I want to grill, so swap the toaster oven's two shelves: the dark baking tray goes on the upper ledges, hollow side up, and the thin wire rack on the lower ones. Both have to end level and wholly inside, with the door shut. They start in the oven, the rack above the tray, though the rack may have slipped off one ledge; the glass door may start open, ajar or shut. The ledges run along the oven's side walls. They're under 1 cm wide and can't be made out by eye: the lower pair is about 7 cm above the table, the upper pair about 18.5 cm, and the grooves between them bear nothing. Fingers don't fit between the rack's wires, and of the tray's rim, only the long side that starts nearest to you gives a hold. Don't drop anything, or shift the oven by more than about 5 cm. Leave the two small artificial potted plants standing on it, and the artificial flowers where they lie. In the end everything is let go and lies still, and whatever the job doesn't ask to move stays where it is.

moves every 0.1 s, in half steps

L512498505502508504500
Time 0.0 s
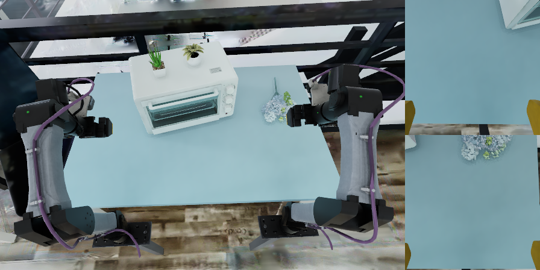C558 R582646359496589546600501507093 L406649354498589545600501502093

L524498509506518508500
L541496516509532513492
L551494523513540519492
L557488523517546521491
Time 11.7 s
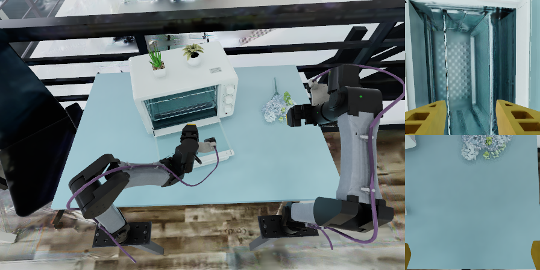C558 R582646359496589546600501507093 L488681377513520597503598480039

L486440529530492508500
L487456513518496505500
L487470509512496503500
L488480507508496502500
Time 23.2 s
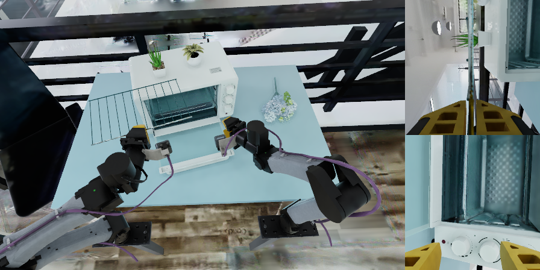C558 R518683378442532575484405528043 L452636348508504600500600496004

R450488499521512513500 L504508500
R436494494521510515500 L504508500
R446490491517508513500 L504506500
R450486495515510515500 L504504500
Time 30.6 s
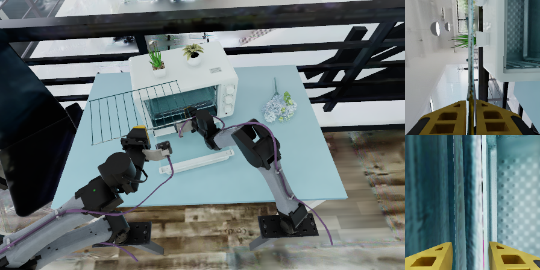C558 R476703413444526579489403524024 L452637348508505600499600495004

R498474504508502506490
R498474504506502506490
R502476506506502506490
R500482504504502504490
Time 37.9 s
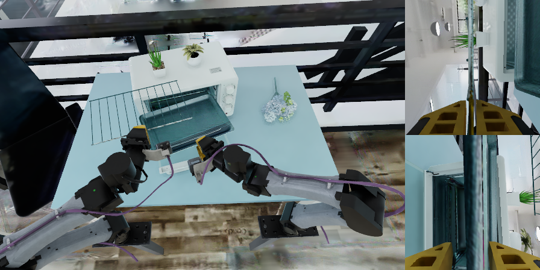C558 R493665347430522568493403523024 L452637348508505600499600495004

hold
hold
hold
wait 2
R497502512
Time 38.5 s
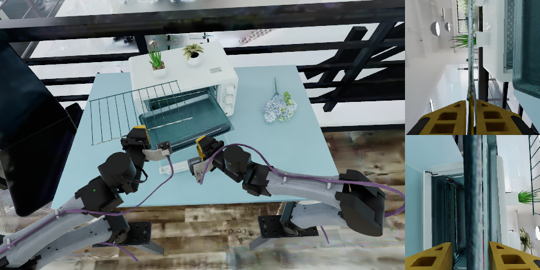C558 R493665347430521569493403523024 L452637348508505600499600495004

R497502524
R494502536498500502490
R488498537
R482490535
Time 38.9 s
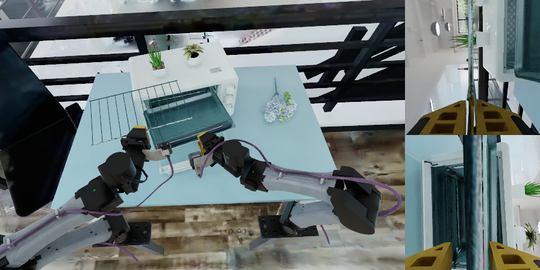C558 R494668354433524571493403525024 L452637348508505600499600495004

R478484533502494506490
R482482527502496506490
R487484523
R493486516502502504490
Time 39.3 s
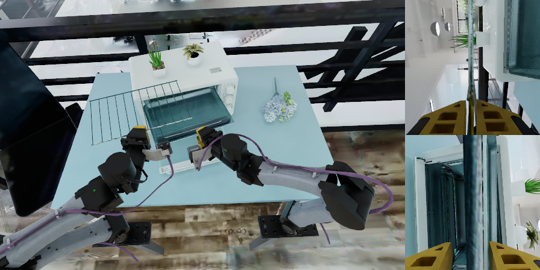C558 R493667359434523571494403525024 L452637348508505600499600495004

R497488512502504504490
R501490510502508502490
R505490512500512502490
R511490517500514502490
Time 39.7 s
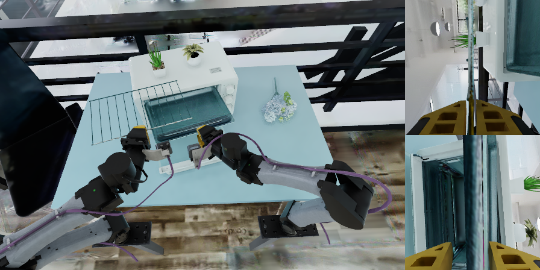C558 R493667360435522573495403525024 L452637348508505600499600495004

R513492519500516502490
R509494521500516502490
R507496522500516502490
R504496528500516502490
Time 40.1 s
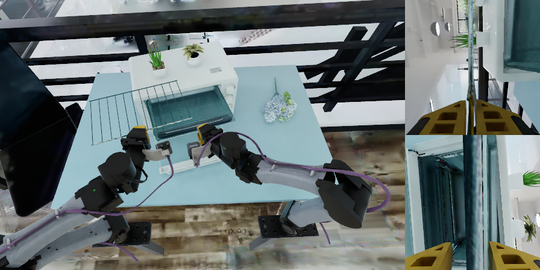C558 R493666362437522575496403525024 L452637348508505600499600495004

R502494530500516502490
R500492534500516502490
R500492536500514502490
R496492538500514502490
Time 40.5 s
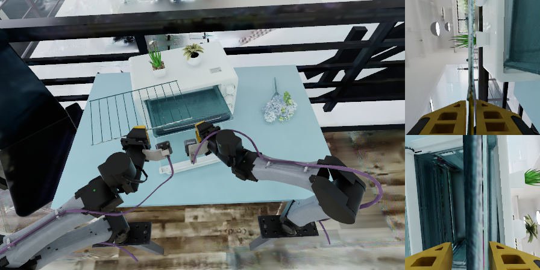C558 R491666365439522576496403525024 L452637348508505600499600495004

R492494538500512502490
R490498537500510500490
R490502533502508500490
R492504530502508498490
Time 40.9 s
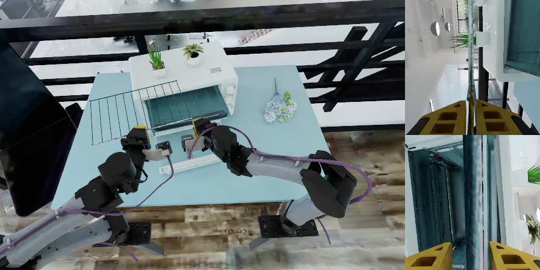C558 R489667369441523578496403525024 L452637348508505600499600495004

R495500520502506498490
R495498518502506498490
R495496518
R493500520504504496490
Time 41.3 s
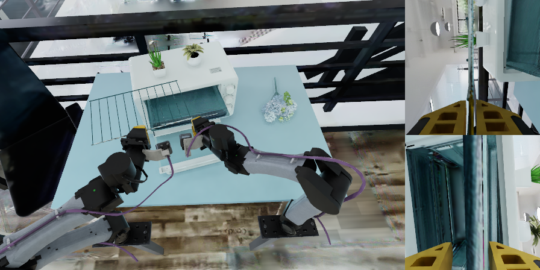C558 R488668371442523578496403526024 L452637348508505600499600495004

R491504520502504496490
R493502518502504496490
R495498512
R498496508
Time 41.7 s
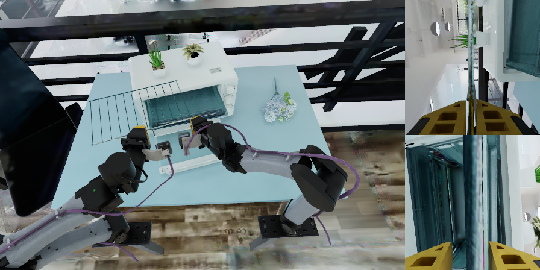C558 R487669373442523578496404526024 L452637348508505600499600495004

R500496508
R500496508
R500496508
R500496506
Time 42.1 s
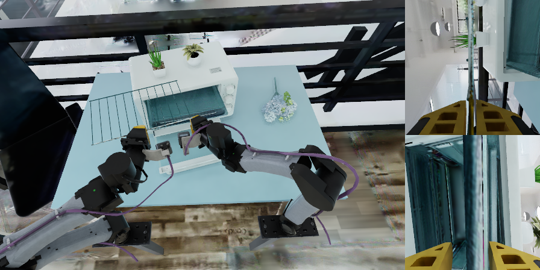C558 R486669373443523579496403525024 L452637348508505600499600495004

R502498504
hold
hold
hold
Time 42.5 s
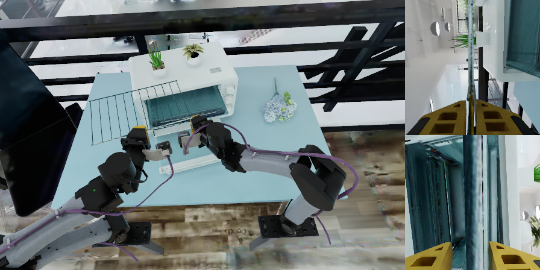C558 R486669374444523579495403525024 L452637348508505600499600495004

R497504514500500498490
R492508530
R487514551
R484520565500498496490
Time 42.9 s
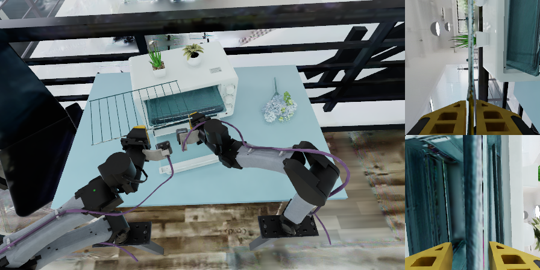C558 R485670379444523580494403524024 L452637348508505600499600495004

R484520573
R484518575
R484514573
R484512571
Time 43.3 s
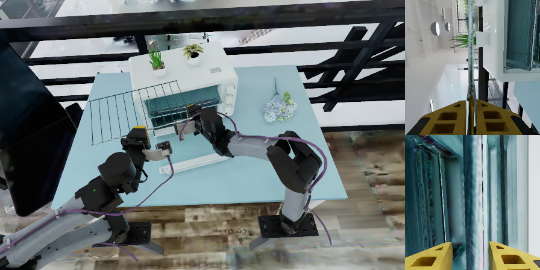C558 R481673392445524580493403524024 L452637348508505600499600495004

R484510569
R484510569
R487512559
R491514552
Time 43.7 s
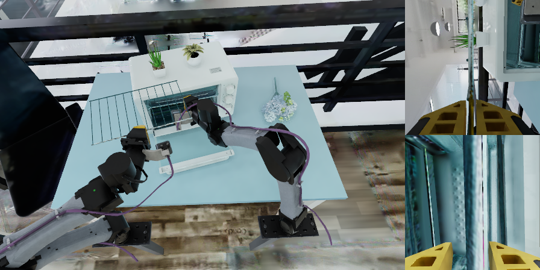C558 R478673403444521580495403522024 L452637348508505600499600495004

R494520538494498496490
R496522532494498494490
R496526530492498494490
R496528530492498494490
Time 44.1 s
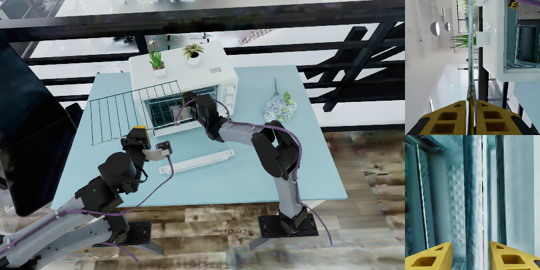C558 R476673409444520581495402521024 L452637348508505600499600495004

R496524534492496494490
R496520530492496496490
R499518520492496496490
R501516510492498498490
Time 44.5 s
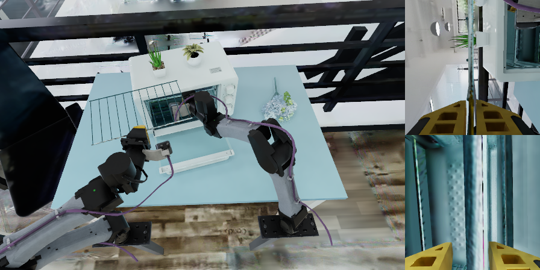C558 R475674413444521580493402521024 L452637348508505600499600495004

R504514504492498498490
R504514502492500498490
R504516502506498500514
R504518502518498503510
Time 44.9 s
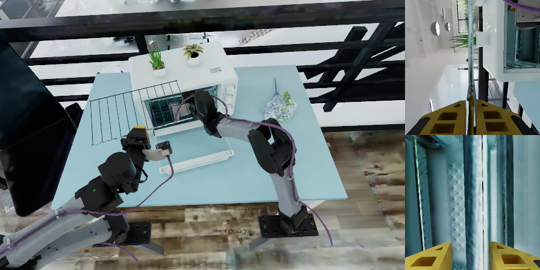C558 R475674413444521580493402521024 L452637348508505600499600495004

R504522500528498506516
R506516496536498506507
R507526490528498504526
R507532488518498501523
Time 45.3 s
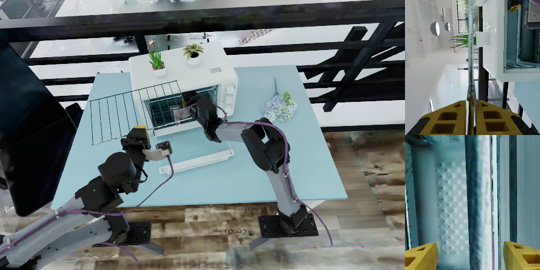C558 R475677415443507582497400506054 L452637348508505600499600495004

R509528476510498501519
R510520467506498500508
R512518457502498498505
R511516449
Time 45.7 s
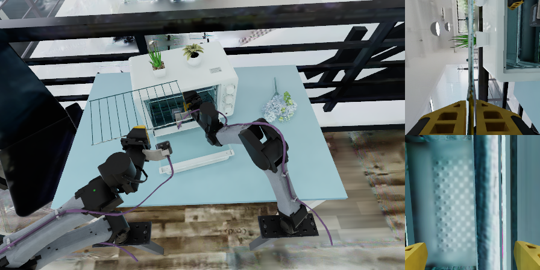C558 R477678413444500583499400499066 L452637348508505600499600495004

R511516441494498496500
R514516435490498493500
R512510421486496491500
R509508412484494491500
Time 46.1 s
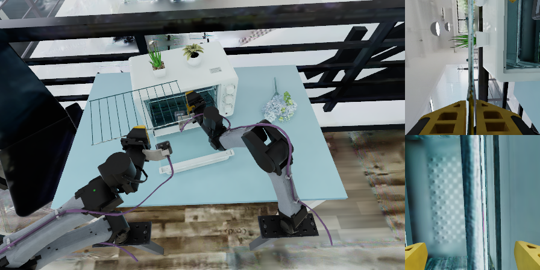C558 R480674407445497583501400497066 L452637348508505600499600495004

R507520416481494489500
R504538426477494487493
R506556436475496485493
R505568442473496482495
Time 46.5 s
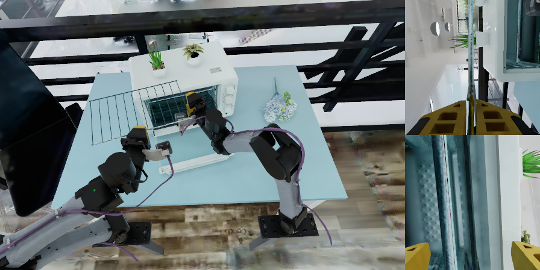C558 R481668400445494583503400495061 L452637348508505600499600495004

R505570446471496482500
R503570448471496482500
R503572450471496482500
R503578452469494480500
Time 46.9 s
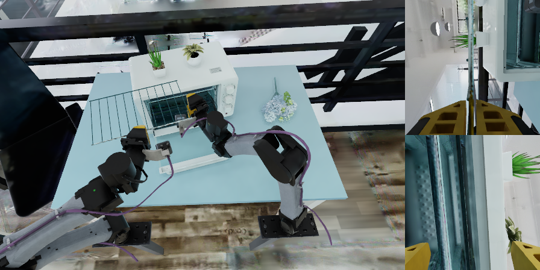C558 R482665397445493583504400494061 L452637348508505600499600495004

R503584452469494480500
R503586454469494480500
R500586458469494480500
R498586464469494480500
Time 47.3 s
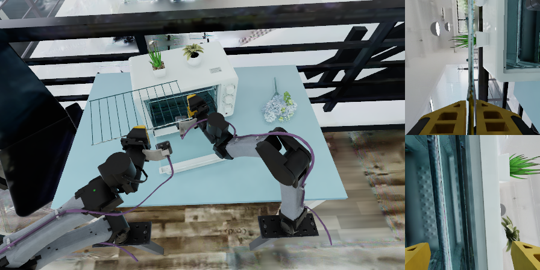C558 R483665395445494583504400495061 L452637348508505600499600495004

R498586468469494480500
R498586468471494480500
R498586468471494480500
R500586468471494480500
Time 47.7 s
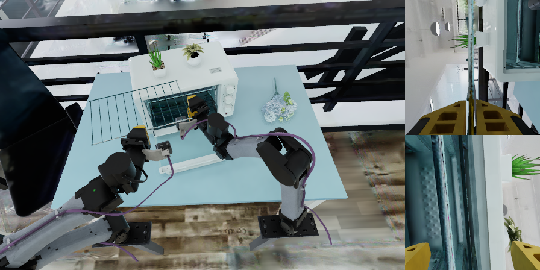C558 R483666393444496583503400497061 L452637348508505600499600495004

R498580472473496480500
R499566484477496483500
R500552492483498485500
R502538498489500489500
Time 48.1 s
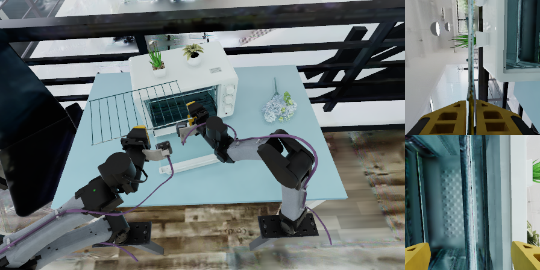C558 R483672391443505582498400505061 L452637348508505600499600495004

R502526498492500492500
R500514500496500496500
R500506500
hold
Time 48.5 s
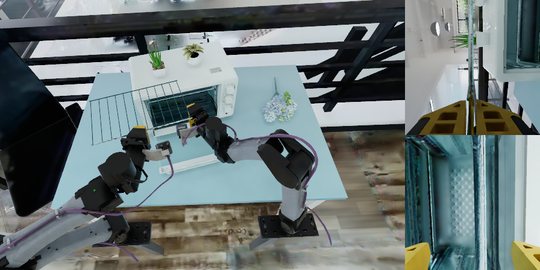C558 R483675390443510582495401509061 L452637348508505600499600495004

hold
hold
R514496495500500500500
R529494488498500500500
R553486479496500500500
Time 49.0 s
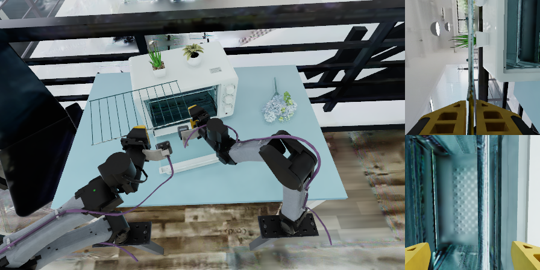C558 R484676389443512582494401510061 L452637348508505600499600495004

R570476474494500500500
R555480483
R559484489494500500500 L510508501502502500496
R563496489490496497500 L520516501502504500496
